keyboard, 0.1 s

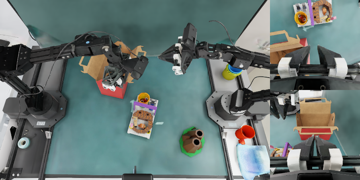R 105 602 425, -86 45 22, 24 -1 97, 0. L -56 640 325, 17 97 -17, -40 -9 -91, 18. Camera 906, -1 91 42, 100 1 0

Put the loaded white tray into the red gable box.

L> d12 f4 s8 i1 q1 j1 z8
